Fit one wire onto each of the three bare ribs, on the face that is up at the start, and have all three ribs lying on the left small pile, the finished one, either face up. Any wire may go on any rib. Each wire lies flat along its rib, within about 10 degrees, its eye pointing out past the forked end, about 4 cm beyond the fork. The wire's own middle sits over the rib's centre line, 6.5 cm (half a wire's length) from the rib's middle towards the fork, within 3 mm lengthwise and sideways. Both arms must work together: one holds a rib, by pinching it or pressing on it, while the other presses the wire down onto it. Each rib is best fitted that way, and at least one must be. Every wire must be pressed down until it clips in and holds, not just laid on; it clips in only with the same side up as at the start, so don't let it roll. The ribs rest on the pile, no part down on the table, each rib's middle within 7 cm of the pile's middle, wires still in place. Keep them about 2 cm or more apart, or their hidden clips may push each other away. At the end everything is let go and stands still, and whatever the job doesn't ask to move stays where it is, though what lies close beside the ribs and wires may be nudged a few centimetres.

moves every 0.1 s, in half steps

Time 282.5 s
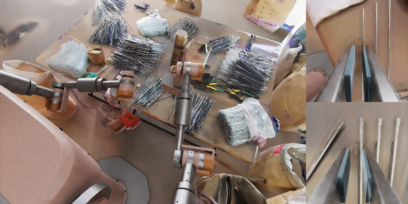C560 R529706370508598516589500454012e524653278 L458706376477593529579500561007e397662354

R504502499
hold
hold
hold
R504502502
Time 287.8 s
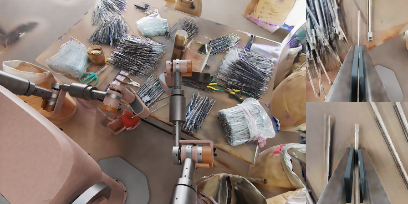C560 R526708369515598510556500417005e524650281 L491701350531593520555500416000e395664354

hold
hold
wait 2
L506500501
L512500504
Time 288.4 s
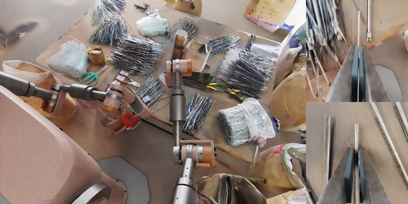C560 R526708369515598510556500417005e524650281 L492701350531593520555500416000e396664353

L528500510
L540500514e529492476
L550502517e536488474
L554506517
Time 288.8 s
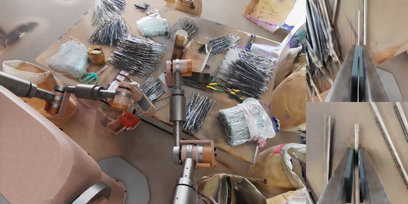C560 R526708369515598510556500417005e524650281 L500702353530593520555500416000e401662350

L539512512
L525512509
L511516505
L501516502
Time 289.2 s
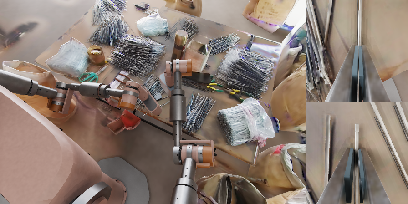C560 R526708369515598510556500417005e524650281 L505704354531593520555500416000e404659352

L500516500
L500516500
L500516500
L500514500
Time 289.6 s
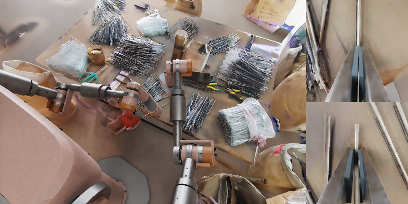C560 R526708369515598510556500417005e524650281 L505706354531593520555500417000e404659351

L499508498
L499504498
L500504500
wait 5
R498500501500500500514 L500500500
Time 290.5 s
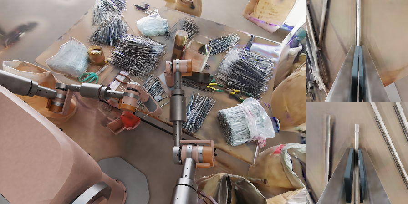C560 R526708369515598511556501417009e524650281 L505706354531593521555500417000e403659351

R497498499500500500507 L500498500
R497482499 L500498500
R500464500 L500498500
R506448498500492500500 L499488498
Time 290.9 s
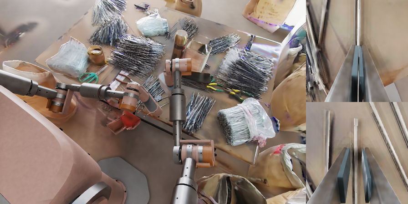C560 R525705368514599509556499417012e525650281 L505706354531593520555500416000e403659351

R512440497502482499500 L499480498
R521456498502474499500 L491470511500496500500
R523476499501470502500 L482464524500492500500
R525490498501470502500 L464468548502484499500
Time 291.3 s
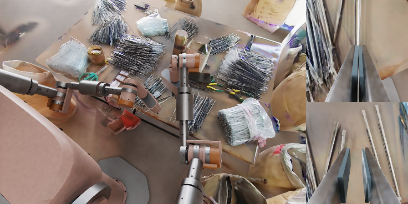C560 R529697368512598513572500430012e530648280 L502700357530593521558500419000e403659353

R525498498500472500500 L448478566500476500500
R523504499500472500500 L439490571500474500500
R523508499500472500500 L439496574500474500500
R519514499500478500500 L441508570501474502500
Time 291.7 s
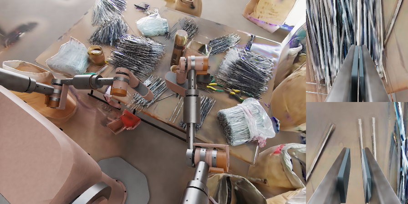C560 R533697367509598515585500447012e535649278 L491698372526593527572500431000e396661358

R513516498500482500500 L445514565500474500500
R509518499500488500500 L461522543500482500500
R506520498 L478528524500488500500
R502526499 L489524509
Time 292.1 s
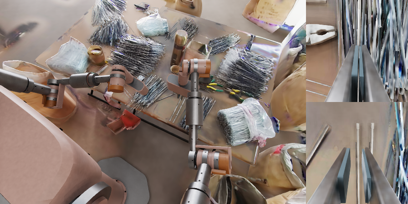C560 R535701368509598516588500453012e537650277 L484702380522593530580500440000e391664359

R500530500 L497516502
R500524500 L498508501
R500516500 L500506500
R500506500
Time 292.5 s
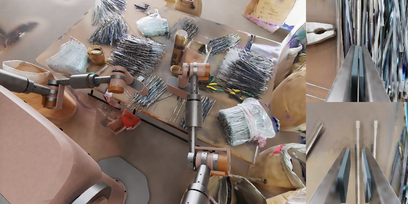C560 R535705368508598516588500453012e536651276 L484704380522593530580500441000e390664359

hold
hold
hold
L500500500500500500514
